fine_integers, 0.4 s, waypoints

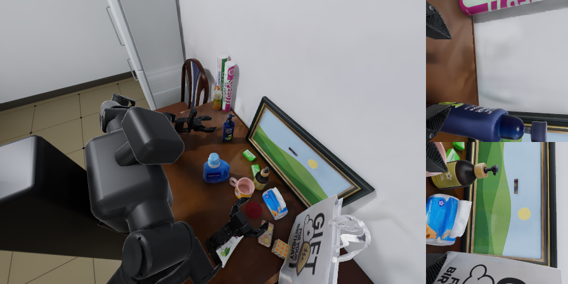R 373 -232 190, 95 12 -28, 12 -99 -1, 108. L 474 375 111, 95 -11 -30, -12 -99 0, 92. Camera 89 -313 949, 29 53 -80, 88 -47 0
37302,-23239,19014,-24438,-1351,-18347,10790,47382,37528,11051,24677,-1489,18202,9231

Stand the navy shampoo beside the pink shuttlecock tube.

37302,-23239,19014,-24438,-1351,-18347,10800,45526,29674,12600,24568,-3291,16730,9250
